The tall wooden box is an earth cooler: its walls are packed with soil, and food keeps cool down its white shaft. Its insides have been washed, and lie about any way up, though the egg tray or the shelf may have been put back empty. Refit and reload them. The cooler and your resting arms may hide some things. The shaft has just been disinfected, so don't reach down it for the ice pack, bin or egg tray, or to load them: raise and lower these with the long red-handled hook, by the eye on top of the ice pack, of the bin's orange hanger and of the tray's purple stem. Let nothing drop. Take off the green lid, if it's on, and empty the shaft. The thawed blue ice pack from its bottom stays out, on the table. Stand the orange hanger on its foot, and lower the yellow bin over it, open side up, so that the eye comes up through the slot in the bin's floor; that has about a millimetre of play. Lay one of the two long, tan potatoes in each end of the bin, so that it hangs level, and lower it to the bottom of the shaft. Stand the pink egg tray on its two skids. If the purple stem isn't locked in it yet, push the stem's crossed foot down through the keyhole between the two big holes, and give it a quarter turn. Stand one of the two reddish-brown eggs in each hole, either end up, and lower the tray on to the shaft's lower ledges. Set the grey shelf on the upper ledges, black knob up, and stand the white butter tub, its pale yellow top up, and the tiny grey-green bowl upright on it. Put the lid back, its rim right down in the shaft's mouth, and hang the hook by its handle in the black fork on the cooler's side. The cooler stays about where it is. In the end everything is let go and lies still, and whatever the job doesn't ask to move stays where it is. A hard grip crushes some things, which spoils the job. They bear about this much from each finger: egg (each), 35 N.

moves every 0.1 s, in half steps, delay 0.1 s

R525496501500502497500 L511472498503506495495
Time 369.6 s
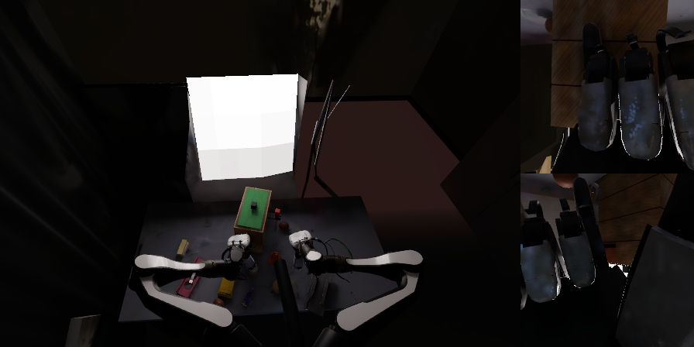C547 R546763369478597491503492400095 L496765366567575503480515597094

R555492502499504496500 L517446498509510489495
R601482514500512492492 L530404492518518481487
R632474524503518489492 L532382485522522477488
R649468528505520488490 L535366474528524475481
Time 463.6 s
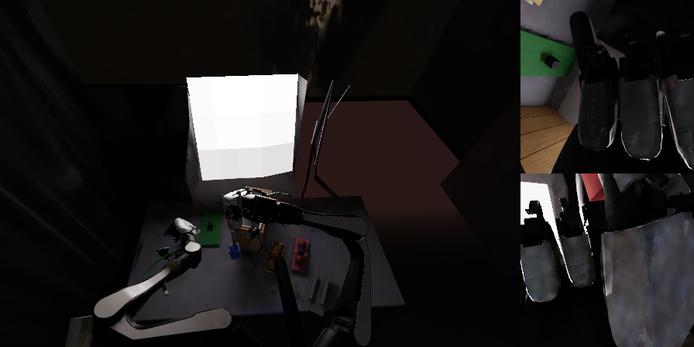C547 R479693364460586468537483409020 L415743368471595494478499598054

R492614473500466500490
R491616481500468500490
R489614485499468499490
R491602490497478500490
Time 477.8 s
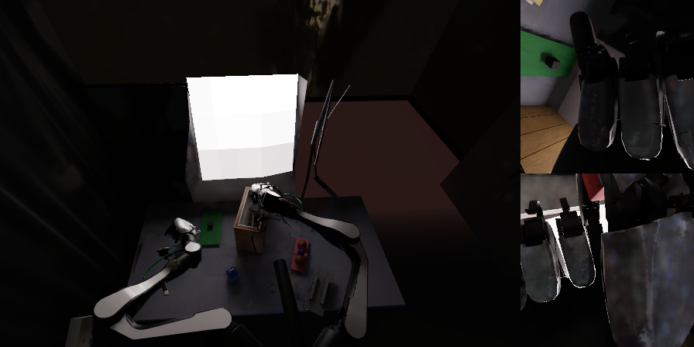C547 R496737415449586490490483402020 L415743368471595494478500598055

R496482474
R495448486
R496418496
R494394503
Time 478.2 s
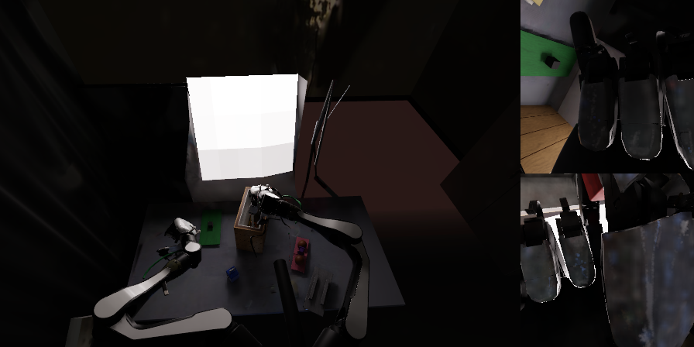C547 R496732410450586489490482402020 L415743368471595494478500598055

R496386504
R492384500
R492386497
R494406500
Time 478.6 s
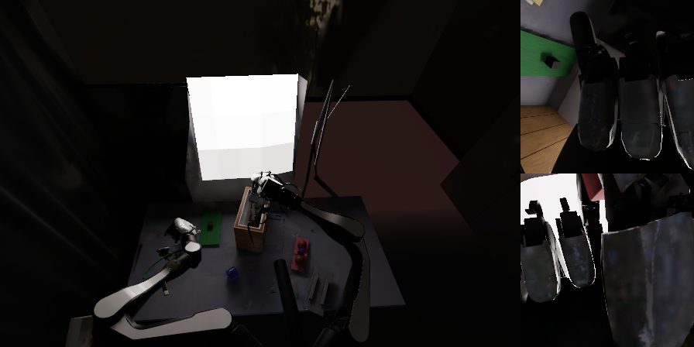C547 R497712411450586491489483402020 L415743368471595494478500598055

R494426500
R497460500
R497486500
hold
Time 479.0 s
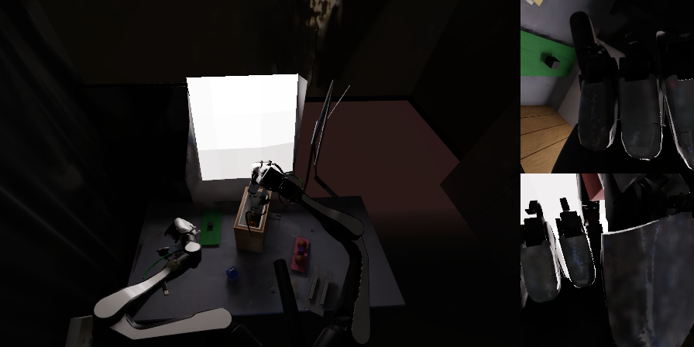C547 R496699411449586491489484402020 L415743368471595494478500598055

hold
hold
hold
hold
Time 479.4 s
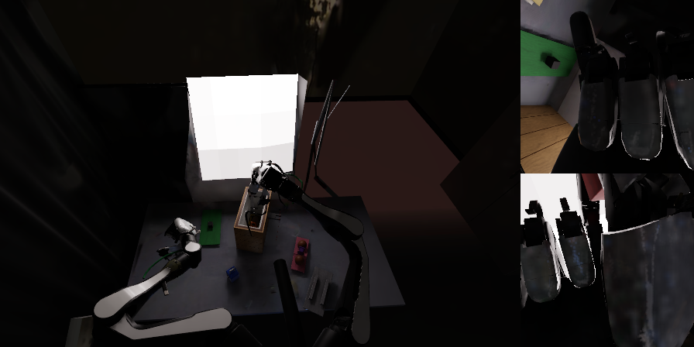C547 R496700411449586491489483402020 L415743368471595494478500598055

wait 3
R501474499
R501448499
R538452474501504501490
R573472450503506500490
R608506432501506499490
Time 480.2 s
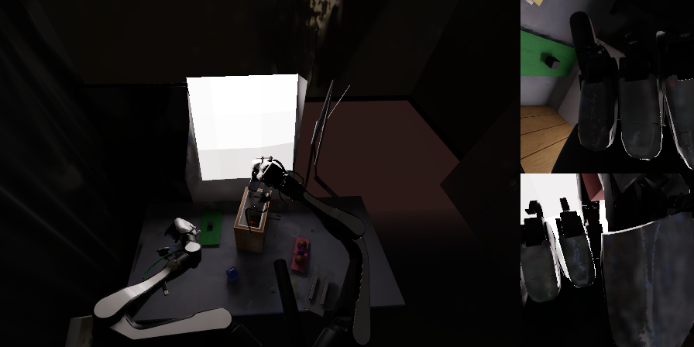C547 R498692407449586492490484402020 L415743368471595494478500598055

R630526435500510500490
R631544433499510499490
R621554429501510499490
R609568424501508499490
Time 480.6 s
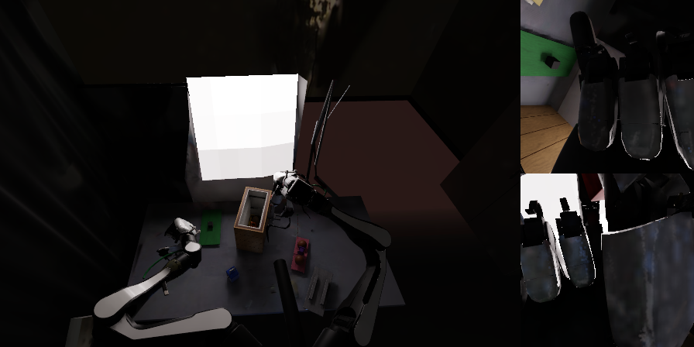C547 R521697395450586494484484403020 L415743368471595494478500598055

R605580419500506497490
R600586423500506500490
R597588426500508500490
R587588438500508500490
